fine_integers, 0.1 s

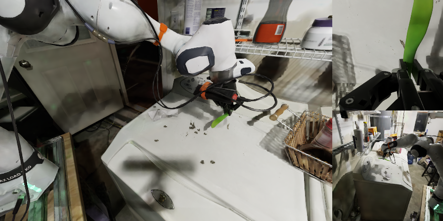R 737 -305 95, 30 -14 -94, -11 98 -18, 15. Camera 284 -527 444, 44 67 -60, 82 -57 -4
73667,-30483,9500,-1990,28285,-2350,1499

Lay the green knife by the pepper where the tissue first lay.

78419,-32293,7597,-3120,28012,-2480,26
